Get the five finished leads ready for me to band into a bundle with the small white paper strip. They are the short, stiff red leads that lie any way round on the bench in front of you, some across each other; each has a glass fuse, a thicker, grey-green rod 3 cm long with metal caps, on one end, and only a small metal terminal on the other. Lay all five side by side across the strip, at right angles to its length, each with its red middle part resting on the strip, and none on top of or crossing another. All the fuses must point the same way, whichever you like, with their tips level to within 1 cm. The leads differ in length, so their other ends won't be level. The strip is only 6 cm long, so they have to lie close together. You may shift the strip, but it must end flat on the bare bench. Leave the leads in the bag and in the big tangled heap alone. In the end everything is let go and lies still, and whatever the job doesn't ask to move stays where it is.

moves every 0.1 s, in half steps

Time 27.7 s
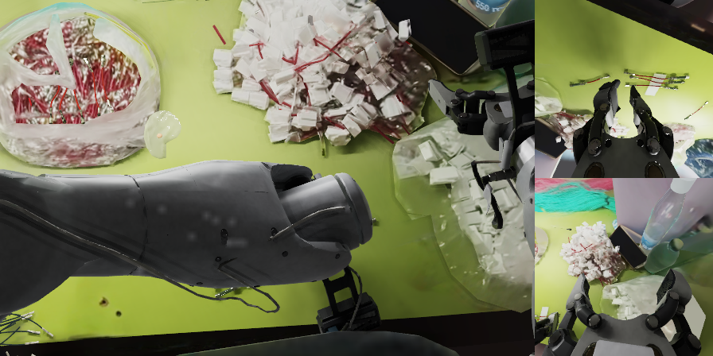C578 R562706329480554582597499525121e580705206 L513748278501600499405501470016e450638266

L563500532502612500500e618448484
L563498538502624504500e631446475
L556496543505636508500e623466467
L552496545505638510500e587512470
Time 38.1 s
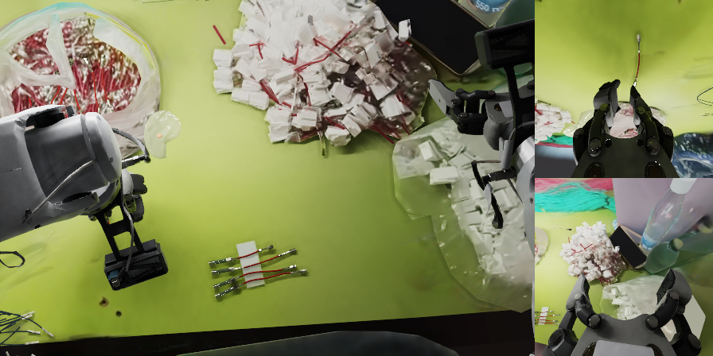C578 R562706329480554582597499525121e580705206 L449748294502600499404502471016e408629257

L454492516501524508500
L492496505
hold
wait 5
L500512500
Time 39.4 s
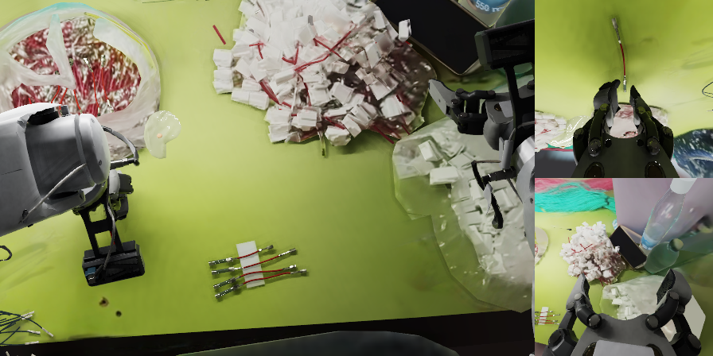C578 R562706329480554582597499525121e580705206 L446752296500600500403500478016e410629258

L500516498
L500510500
L498508500
L498504500500500500485
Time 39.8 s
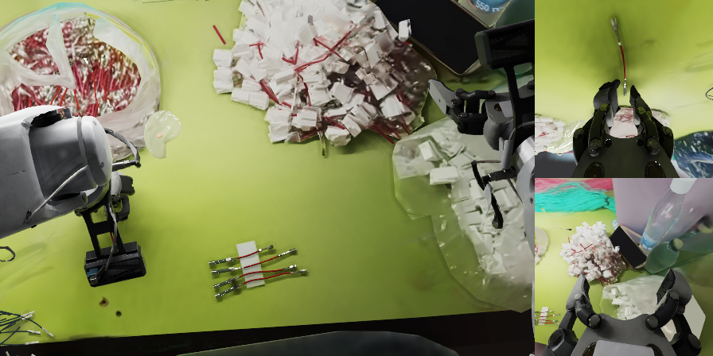C578 R562706329480554582597499525121e580705206 L446754296500600500403500478012e411631259

L498504500498500500485
L498502500498500500493
hold
hold
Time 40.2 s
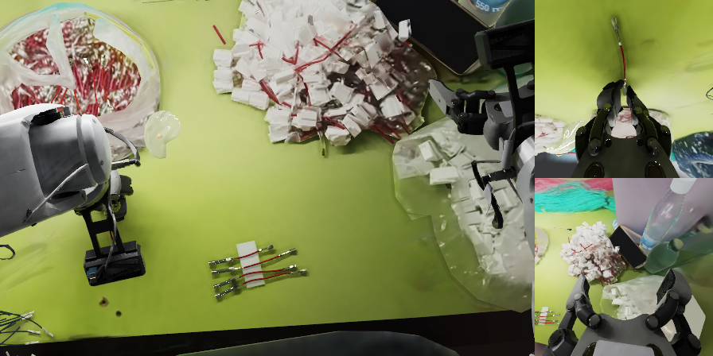C578 R562706329480554582597499525121e580705206 L446754296500600499403500478004e411630259

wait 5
L500486498
L500468498
L510462499502488500497
L518466498502478498497
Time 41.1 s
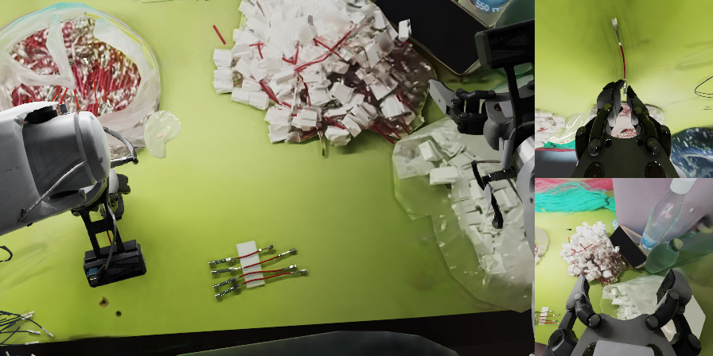C578 R562706329480554582597499525121e580705206 L446749295499600499404499472004e409629258

L546480484500458496497
L562488477500438498497
L590496462500418496497e504544500
L600498457500402496497e527528514
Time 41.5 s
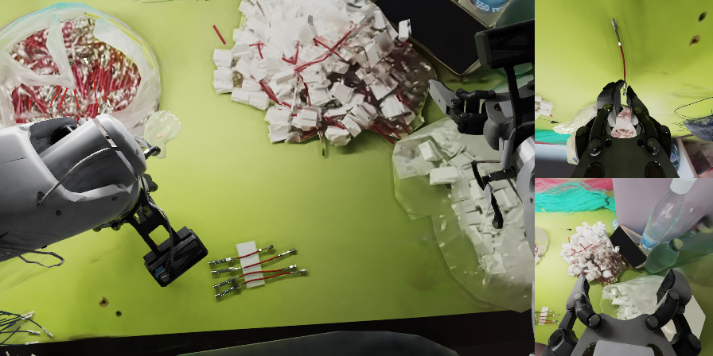C578 R562706329480554582597499525121e580705206 L458748291501600501425501434004e408635257

L607498451498386500497
L614498438496370502497e548544520
L604504431492374503497e547554516
L591508426488388505497e545562510
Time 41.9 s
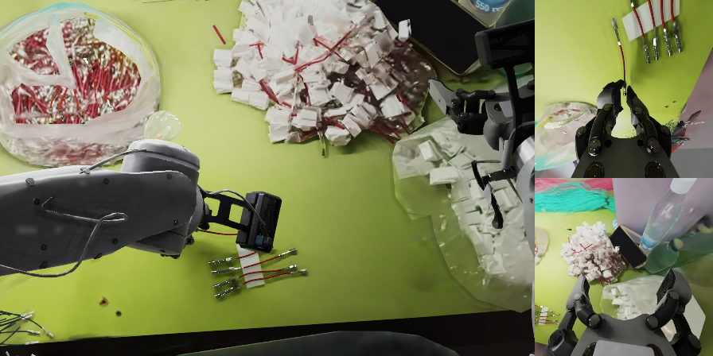C578 R562706329480554582597499525121e580705206 L476748284501600503490503401004e414641259

L565510446490434503497e532548505
L540508473496470498497
L514502495500486498497
L506498497
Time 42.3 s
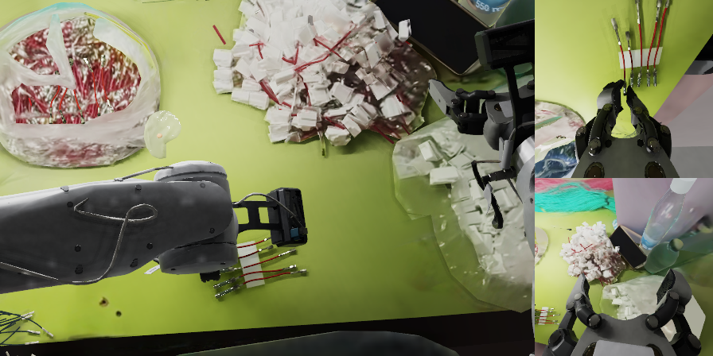C578 R562706329480554582597499525121e580705206 L483750279500600501513501401004e418647260

L504496500
L504496500
L504496500
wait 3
L500510500
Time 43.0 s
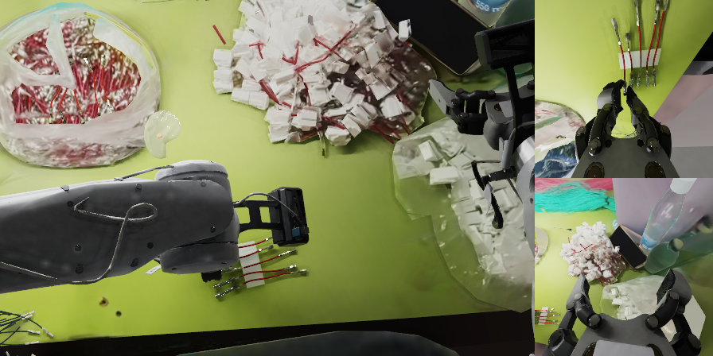C578 R562706329480554582597499525121e580705206 L483750279501600500513500401004e418647260

L500520500
L498520500
L498516500
L498510500
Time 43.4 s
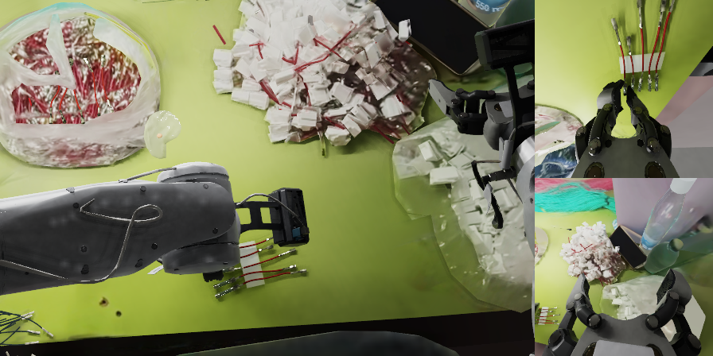C578 R562706329480554582597499525121e580705206 L484753279501600501514500401004e419649259

L498508500
L498506500500502500514
L498504500500502500506
hold
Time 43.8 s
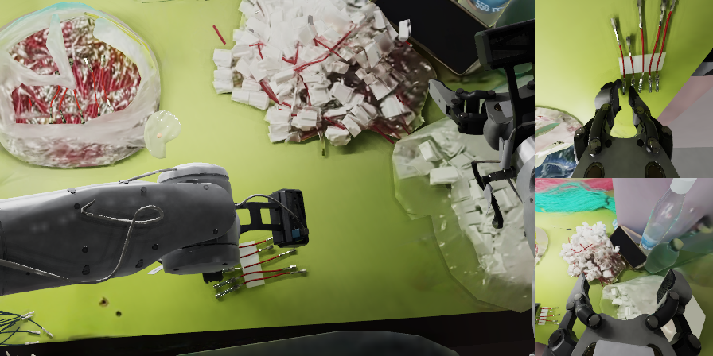C578 R562706329480554582597499525121e580705206 L483753279501600501513500401010e419649259

hold
hold
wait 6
L500468500
L500436500
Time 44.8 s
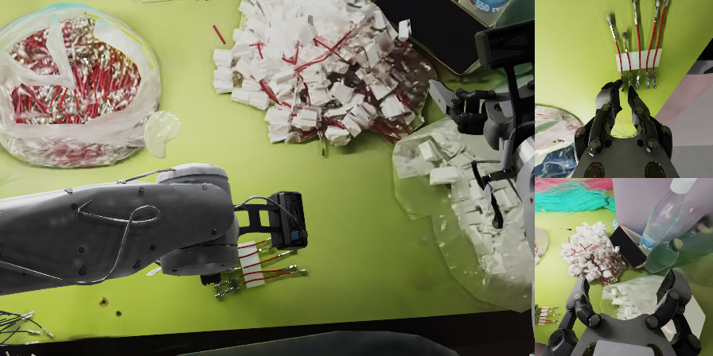C578 R562706329480554582597499525121e580705206 L483750278500600500512500401009e417647259

L494422503
L482426500
L455432492500498500540
L437436486500498500540
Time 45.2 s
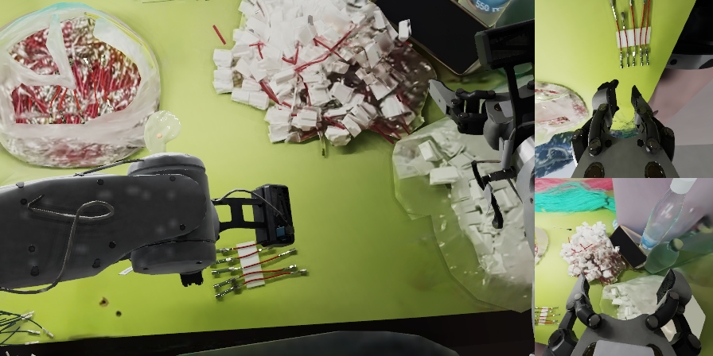C578 R562706329480554582597499525121e580705206 L477736277500600500513500401030e408639256

L412442478502500500540e412466446
L398446473502500500540e402468429
L392456470500498500540
L394462471500498500540
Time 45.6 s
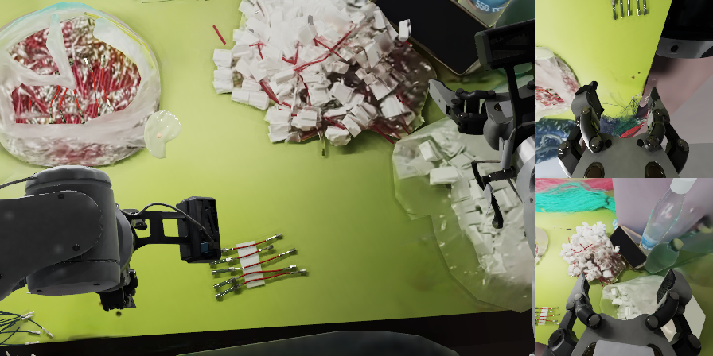C578 R562706329480554582597499525121e580705206 L456726271500600500512499401087e391633243

L406478474502498500540
L420488479502498500527
L447496483500498500512
L469498491
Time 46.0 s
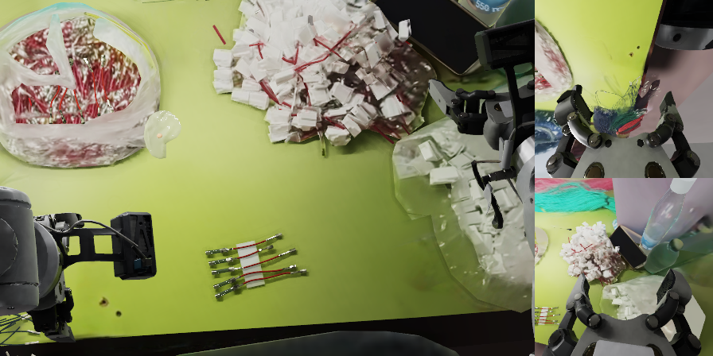C578 R562706329480554582597499525121e580705206 L442725267500600500513500401120e381630230

L488498497
L496498500
hold
hold
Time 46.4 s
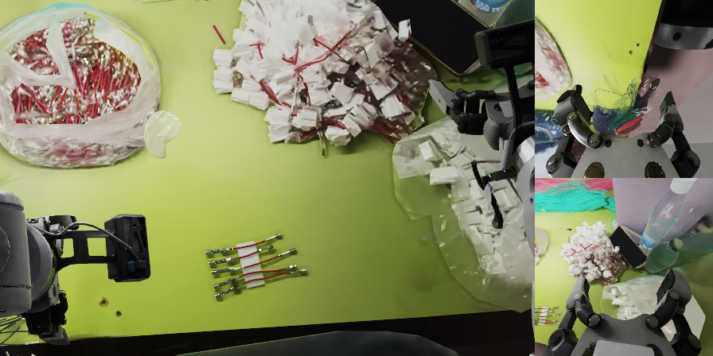C578 R562706329480554582597499525121e580705206 L441725266500600500513500401120e380630228

hold
hold
hold
hold
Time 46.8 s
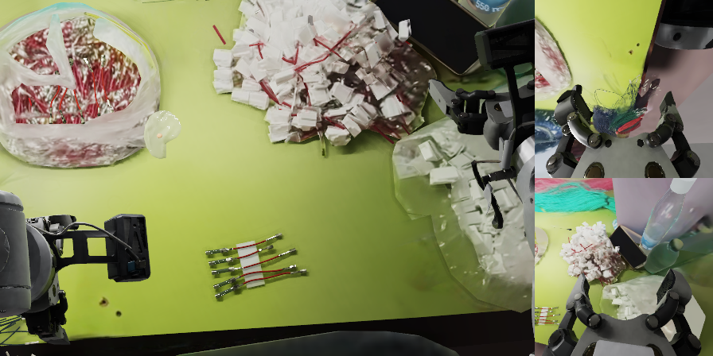C578 R562706329480554582597499525121e580705206 L441724266500600500513500401120e380630228

hold
hold
hold
hold
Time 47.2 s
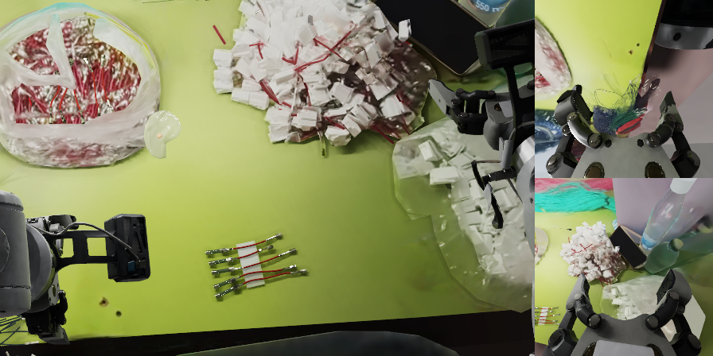C578 R562706329480554582597499525121e580705206 L441724266500600500513500401120e380630228

hold
hold
hold
hold
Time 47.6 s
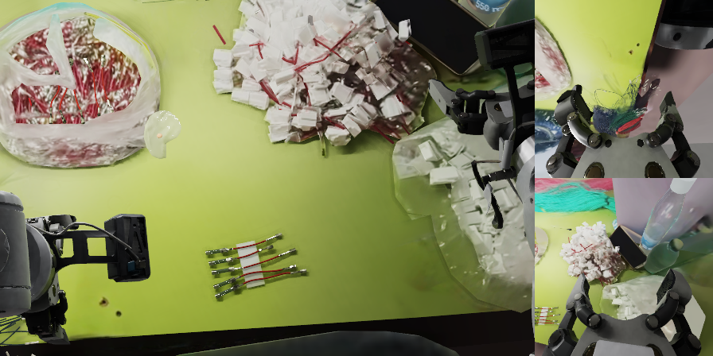C578 R562706329480554582597499525121e580705206 L441724266500600500513500401120e380630228

done
